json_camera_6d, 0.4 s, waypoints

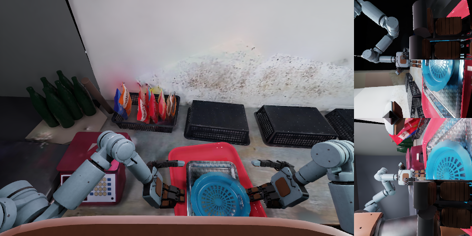R 280 227 629, -96 -27 -3, 27 -92 -27, 143, tips -79 -43 124, -124 -201 94, -99 -215 88, -14 -81 61, 5 -92 53. L 24 230 630, 97 -25 -8, 26 92 30, 144, tips -81 47 121, -117 208 89, -91 220 85, -12 83 62, 8 92 53. Base. Camera 806, 0 -71 -70
{"right": {"position": [0.280, 0.227, 0.629], "rotation": [-0.049, 0.268, -0.962, 0.268, -0.925, -0.271], "gripper": 0.143, "thumb": [-0.079, -0.043, 0.124], "index": [-0.124, -0.201, 0.094], "middle": [-0.099, -0.215, 0.088], "ring": [-0.014, -0.081, 0.061], "little": [0.005, -0.092, 0.053]}, "left": {"position": [0.024, 0.230, 0.630], "rotation": [0.007, 0.314, -0.950, 0.260, 0.916, 0.304], "gripper": 0.144, "thumb": [-0.081, 0.047, 0.121], "index": [-0.117, 0.208, 0.089], "middle": [-0.091, 0.220, 0.085], "ring": [-0.012, 0.083, 0.062], "little": [0.008, 0.092, 0.053]}, "base": [0.000, 0.000, 0.000]}

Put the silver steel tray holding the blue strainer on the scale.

{"right": {"position": [0.272, 0.230, 0.632], "rotation": [-0.049, 0.267, -0.963, 0.268, -0.925, -0.270], "gripper": 0.145, "thumb": [-0.079, -0.043, 0.124], "index": [-0.123, -0.201, 0.095], "middle": [-0.099, -0.214, 0.089], "ring": [-0.014, -0.081, 0.062], "little": [0.005, -0.092, 0.053]}, "left": {"position": [0.038, 0.233, 0.630], "rotation": [0.001, 0.320, -0.947, 0.258, 0.915, 0.310], "gripper": 0.147, "thumb": [-0.081, 0.047, 0.121], "index": [-0.117, 0.208, 0.089], "middle": [-0.091, 0.220, 0.085], "ring": [-0.012, 0.082, 0.061], "little": [0.008, 0.092, 0.053]}, "base": [0.000, 0.000, 0.000]}
